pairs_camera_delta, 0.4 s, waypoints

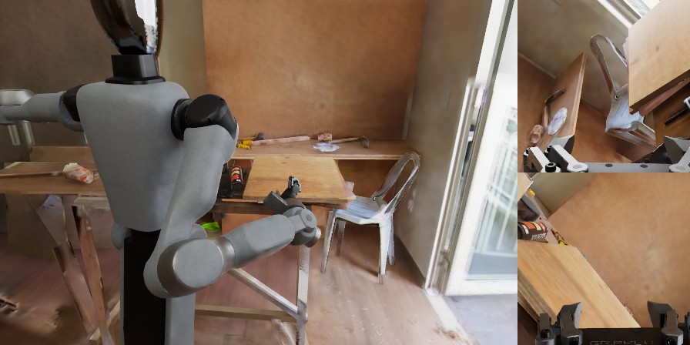R 84 40 1147, -4 -35 94, 62 -74 -25, 63. L -283 -201 1471, 83 21 51, 0 93 -37, 85. Camera 572, -1 -93 -36

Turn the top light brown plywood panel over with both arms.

R: position x=-40 y=+34 z=+15 rotation rx=+4.0 ry=-0.2 rz=-20.0 grip=-17 | L: position x=+114 y=+14 z=+15 rotation rx=+17.5 ry=+11.3 rz=+10.3 grip=-8
